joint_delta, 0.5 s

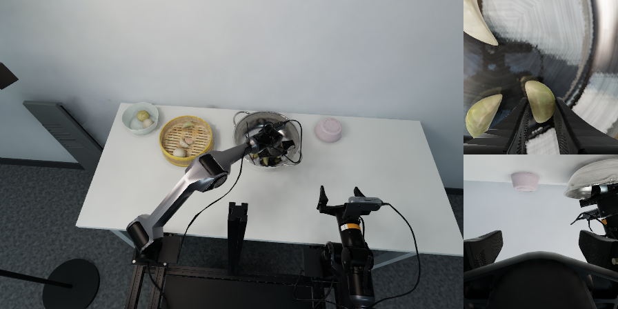R joints -1 2 -1 2 17 -4, 186 -297 187, 97 1 -25, -3 100 -4, 99. L joints -48 146 -127 -1 53 -68, 403 -128 25, 25 -25 -93, 31 -89 32, 23. Camera -188 26 981, 52 3 -86, 8 -100 1

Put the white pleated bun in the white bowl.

L501496505497491508515
